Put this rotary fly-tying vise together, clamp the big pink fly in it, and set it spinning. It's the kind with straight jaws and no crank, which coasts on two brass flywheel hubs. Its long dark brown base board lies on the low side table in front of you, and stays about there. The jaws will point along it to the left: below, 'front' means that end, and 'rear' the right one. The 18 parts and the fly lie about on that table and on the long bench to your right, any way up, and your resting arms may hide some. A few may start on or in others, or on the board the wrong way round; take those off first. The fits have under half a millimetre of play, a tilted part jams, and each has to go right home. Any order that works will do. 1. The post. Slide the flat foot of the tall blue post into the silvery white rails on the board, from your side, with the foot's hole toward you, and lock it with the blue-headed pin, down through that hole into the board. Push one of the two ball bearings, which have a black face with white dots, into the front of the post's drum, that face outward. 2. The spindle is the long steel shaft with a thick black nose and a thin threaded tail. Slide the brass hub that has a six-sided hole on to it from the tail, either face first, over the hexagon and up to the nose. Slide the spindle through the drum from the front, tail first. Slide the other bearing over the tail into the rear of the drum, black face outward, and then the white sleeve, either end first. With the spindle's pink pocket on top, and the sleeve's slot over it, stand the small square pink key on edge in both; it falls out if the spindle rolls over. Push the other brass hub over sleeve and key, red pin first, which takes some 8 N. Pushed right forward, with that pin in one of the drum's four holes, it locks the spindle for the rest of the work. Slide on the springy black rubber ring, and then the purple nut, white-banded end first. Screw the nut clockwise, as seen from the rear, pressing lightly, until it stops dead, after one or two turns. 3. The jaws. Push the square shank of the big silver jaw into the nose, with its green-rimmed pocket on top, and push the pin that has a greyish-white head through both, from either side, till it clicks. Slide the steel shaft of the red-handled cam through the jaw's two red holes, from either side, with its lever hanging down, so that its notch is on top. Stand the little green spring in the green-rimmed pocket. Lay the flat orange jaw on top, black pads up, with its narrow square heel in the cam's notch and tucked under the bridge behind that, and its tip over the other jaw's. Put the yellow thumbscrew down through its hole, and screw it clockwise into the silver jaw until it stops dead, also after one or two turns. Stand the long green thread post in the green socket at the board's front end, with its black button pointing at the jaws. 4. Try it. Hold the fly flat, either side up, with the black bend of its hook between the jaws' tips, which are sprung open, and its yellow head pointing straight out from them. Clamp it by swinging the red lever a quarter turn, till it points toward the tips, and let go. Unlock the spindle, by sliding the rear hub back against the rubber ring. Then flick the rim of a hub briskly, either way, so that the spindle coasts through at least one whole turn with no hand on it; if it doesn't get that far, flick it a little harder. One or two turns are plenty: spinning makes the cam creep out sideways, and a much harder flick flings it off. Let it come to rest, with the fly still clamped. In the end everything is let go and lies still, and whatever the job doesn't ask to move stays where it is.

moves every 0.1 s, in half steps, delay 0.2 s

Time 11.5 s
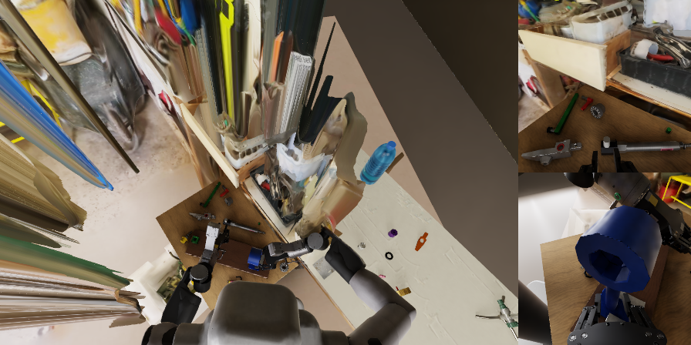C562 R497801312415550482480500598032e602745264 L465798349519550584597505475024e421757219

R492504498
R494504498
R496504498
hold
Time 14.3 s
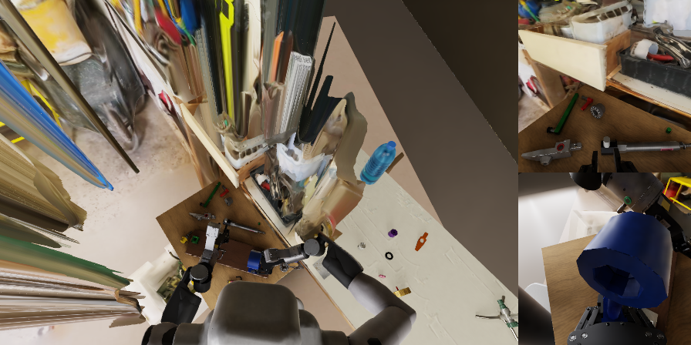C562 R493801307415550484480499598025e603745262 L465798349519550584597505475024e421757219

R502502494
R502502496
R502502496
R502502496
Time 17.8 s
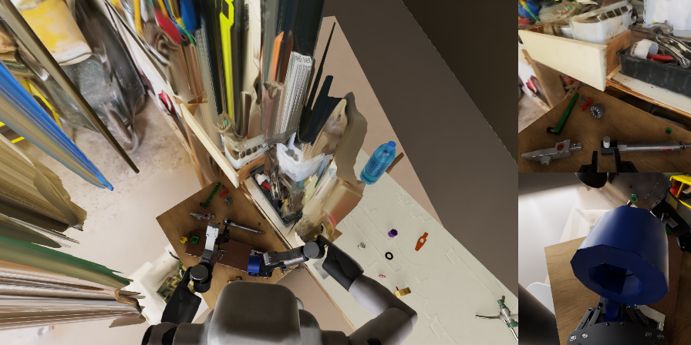C562 R493802305415550484481499598019e603745261 L465798349519550584597505475024e421757219

R490488468
R487478485498502502490
R486470507500510502490
R489470511502512502490
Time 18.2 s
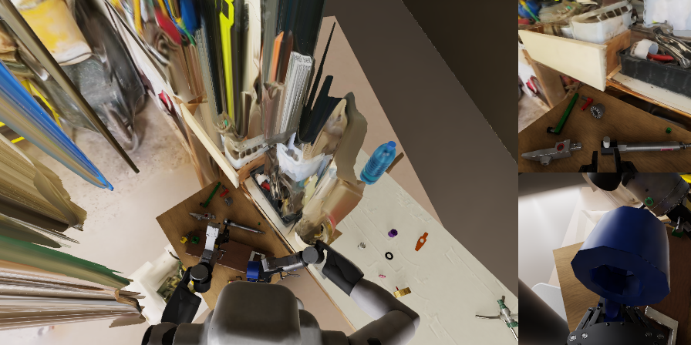C562 R492802299415550482480500598019e605745258 L465798349519550584597505475024e421757219

R485482515502516502490
R481490523500522502490
R479492525500526502490
R485490515500514502490
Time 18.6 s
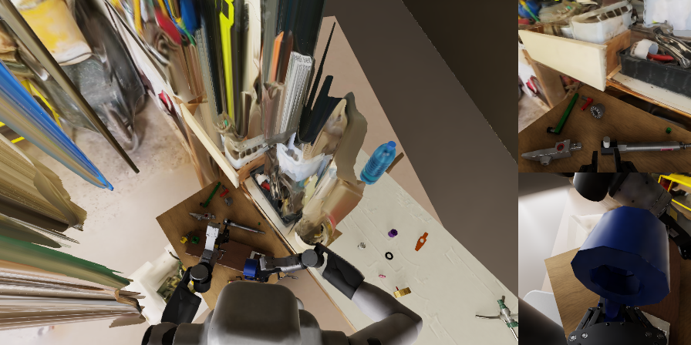C562 R490798302414551492490500600019e606745256 L465798349519550584597505475024e421757219

R483490513500514502490
R479492525502522502490e487518477
R475490523500524504490e483522473
R475490523500526504490
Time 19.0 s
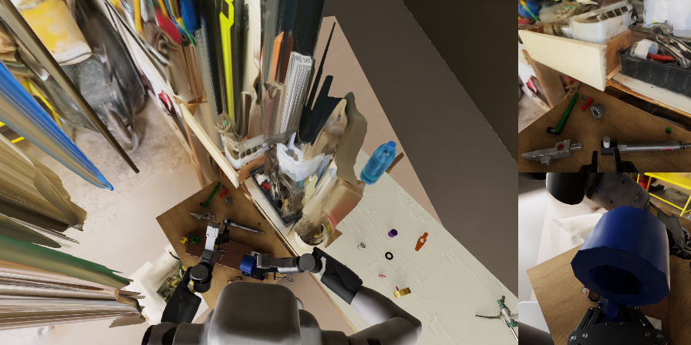C562 R487798306414551504504500600019e605746253 L465798349519550584597505475024e421757219

R477490525500526502490
R477490523500524502490
R475490525502526504490
R475490525502526504490
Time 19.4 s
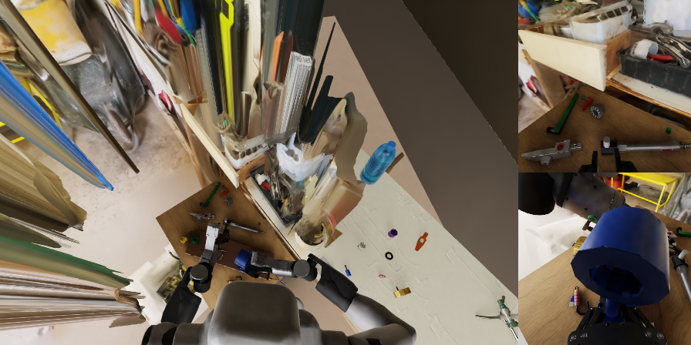C562 R484798311417552519523500597019e602750248 L465798349519550584597505475024e421757219

R477490521500524502490
R477490523500524502490
R475488525502526504490
R475490525502526504490
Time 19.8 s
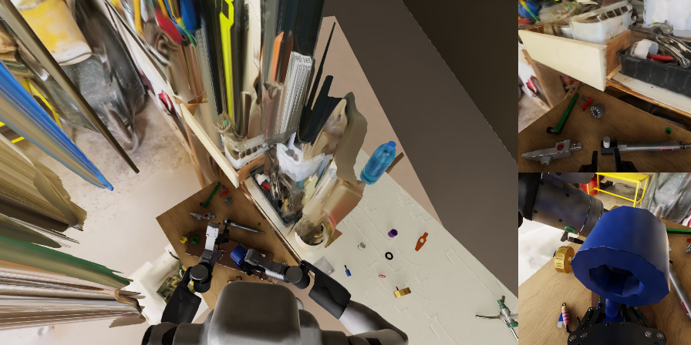C562 R480799315422552535540500591019e597754245 L465798349519550584597505475024e421757219

R477490523500524504490
R479490523500522502490
R483492521500520502490
R483490519500518504490e457520478
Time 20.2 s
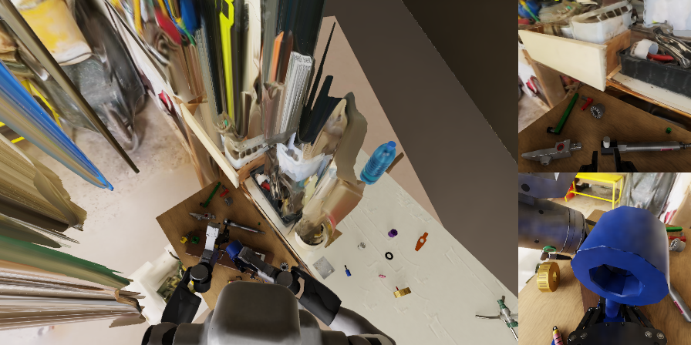C562 R477798320429551548556500583019e590759241 L465798349519550584597505475024e421757219

R489494513500510502490e471512483
R491496512500510502490
R493498518502512502490
R489498517502512502490
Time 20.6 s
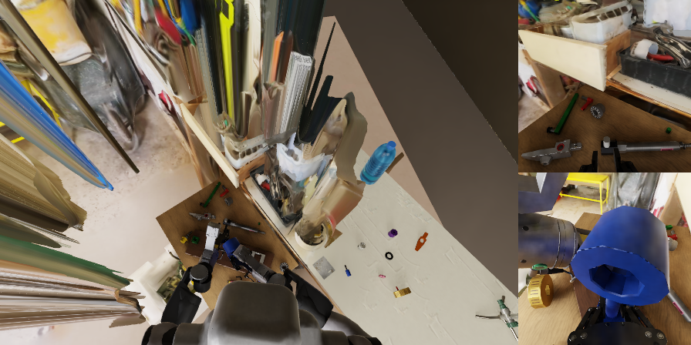C562 R474798322434551555564500577019e583762237 L465798349519550584597505475024e421757219

R491498514500512502490
R491498512500510502490
R491498510500510502490
R493498510502508502490
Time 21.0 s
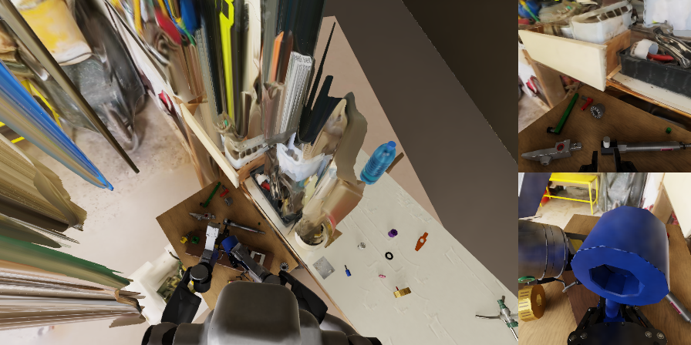C562 R473799325438551560570500572019e578764236 L465798349519550584597505475024e421757219

R492500506
R496502506
R498502506
R498502506
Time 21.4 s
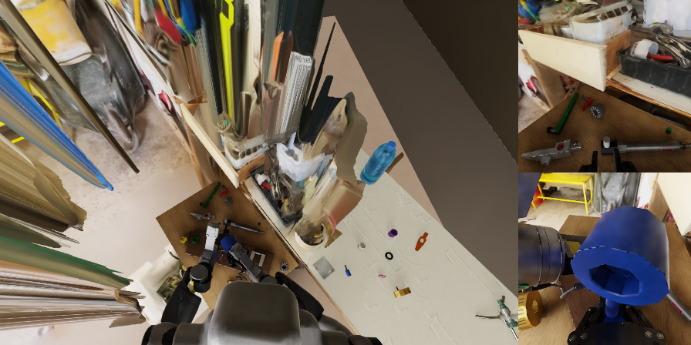C562 R472800326441551563572500569019e576765235 L465798349519550584597505475024e421757219

R498502504
R496502504
R496500504
R498500504
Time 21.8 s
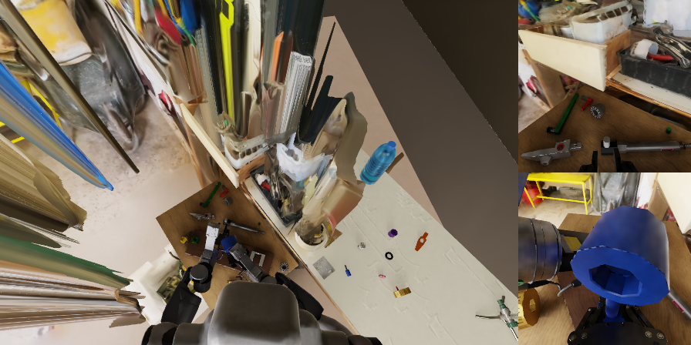C562 R472802326441550563573500569019e576765235 L465798349519550584597505475024e421757219

R498500504
R498502504
R498502504
R498502504
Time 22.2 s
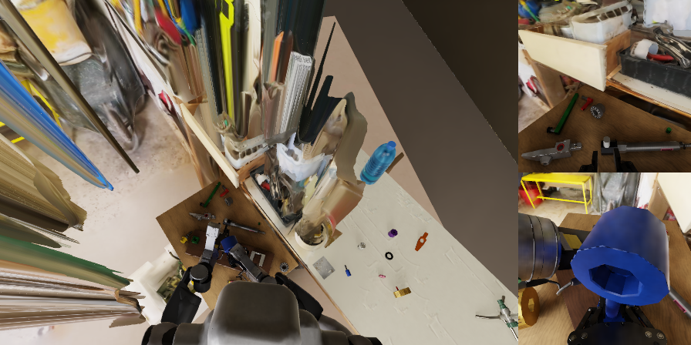C562 R472802326440550563573500569019e576765235 L465798349519550584597505475024e421757219

hold
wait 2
R500502500498502500514
R500500498498500500512
R500500498500500500510
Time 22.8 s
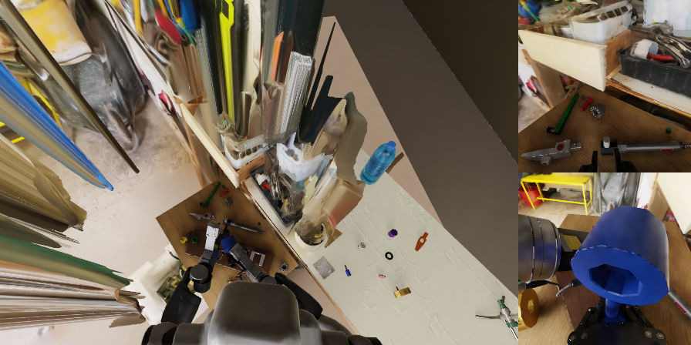C562 R472802326440550563573500569020e575765235 L465798349519550584597505475024e421757219

hold
R502496502
hold
hold
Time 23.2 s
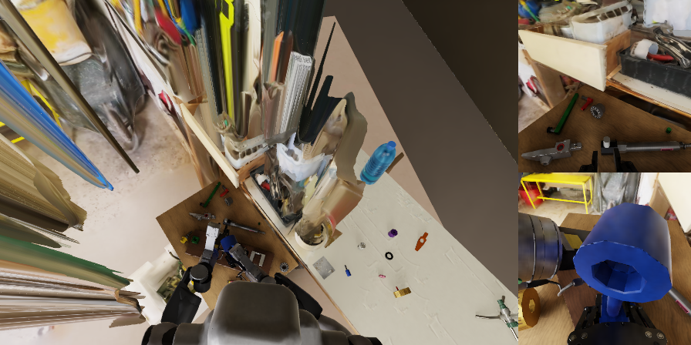C562 R472803326440550563573500569030e575765235 L465798349519550584597505475024e421757219

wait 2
R508492494
R515486487
R519486483
R519486483
R519486481
R513490487
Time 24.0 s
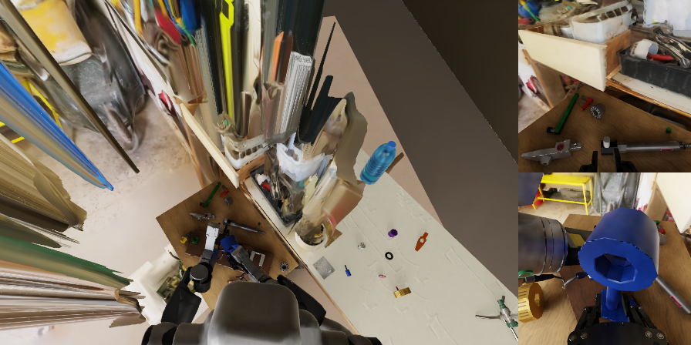C562 R474800323440550563573500569030e578764233 L465798349519550584597505475024e421757219

R518494497500496500500
R526494503500492500500
R532492508500490498500
R531488510500490498500
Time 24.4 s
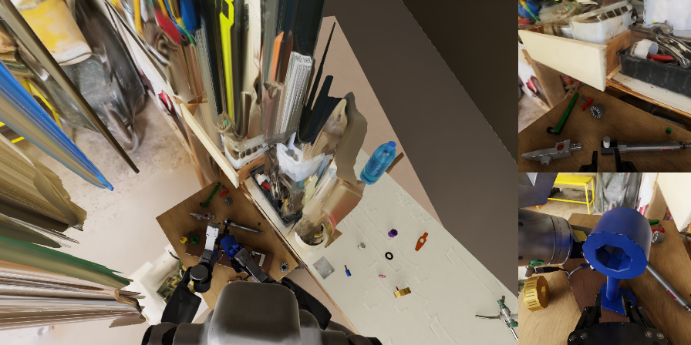C562 R477798321439550561571501570030e582762231 L465798349519550584597505475024e421757219

R531488510502492500500
R531490510502492500500
R525494519500496500470
R519494529500500500470
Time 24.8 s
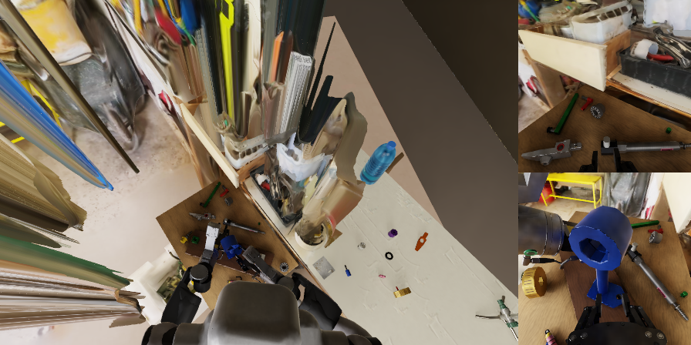C562 R483797321435550557566501575030e589759233 L465798349519550584597505475024e421757219

R516498531498500500483
R516500531
R516498533498502498500e495504510
R516498531e493504510
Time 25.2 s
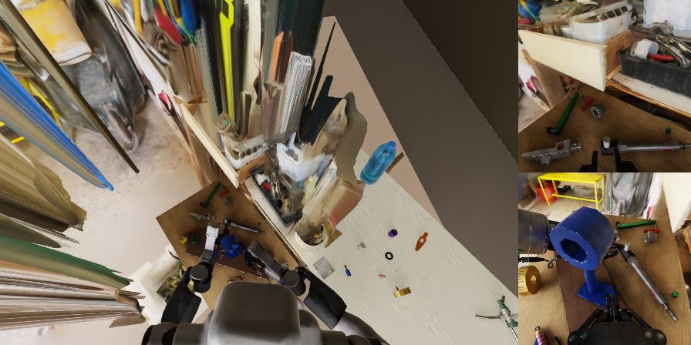C562 R486797326434551555565502576000e591758236 L465798349519550584597505475024e421757219

R514494531498502502500
R513496529
R508498532498502500500
R500498532498504500500
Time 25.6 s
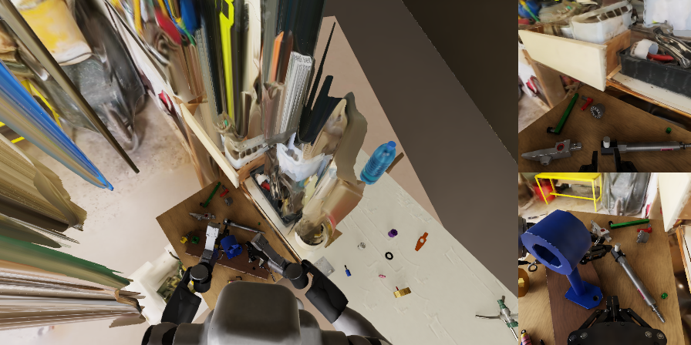C562 R489797331434552554565503576000e590759238 L465798349519550584597505475024e421757219

R496496534
R496496534500504500500
R496498536498504500500
R494496534498504500500
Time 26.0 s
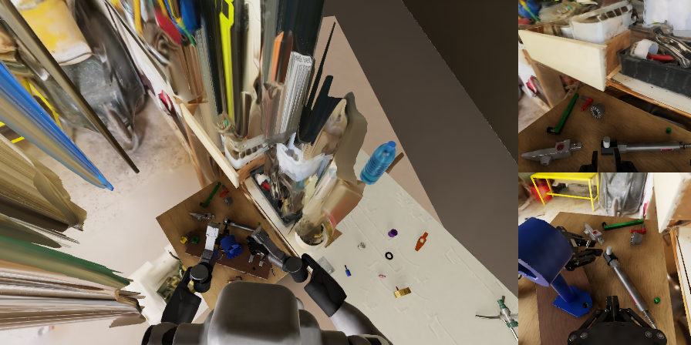C562 R490797336436553555567504574000e588760241 L465798349519550584597505475024e421757219

R496496534500504500500
R496496532500504502500
R493500528500506500500
R489502523
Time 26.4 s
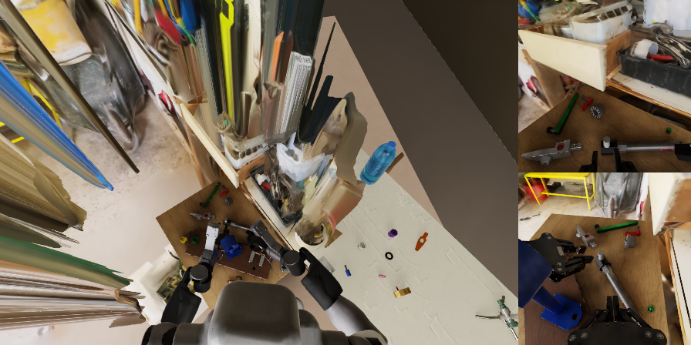C562 R489797342437554556569505572000e585761245 L465798349519550584597505475024e421757219

R487504519500504498500
R489504517
R489502515502502498500
R491502514
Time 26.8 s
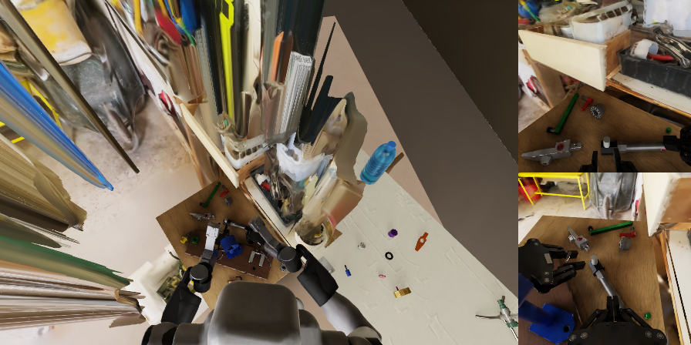C562 R488799347440555558571504570000e581762248 L465798349519550584597505475024e421757219

R489502513500502498500
R491502512e478506505
R491500510502502498500
R495502510
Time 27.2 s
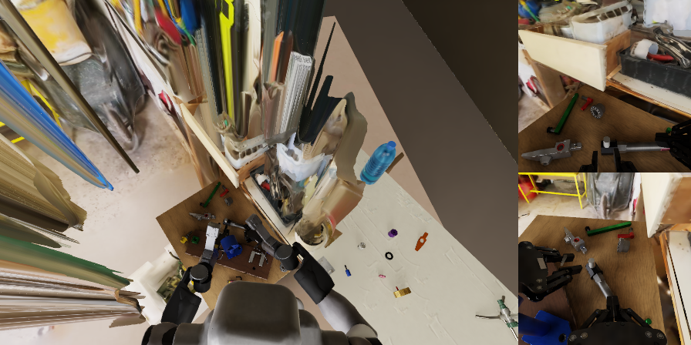C562 R486800349442556559572503569000e579763249 L465798349519550584597505475024e421757219

R494504506
R494502508500502498500
R492500508
R490498508
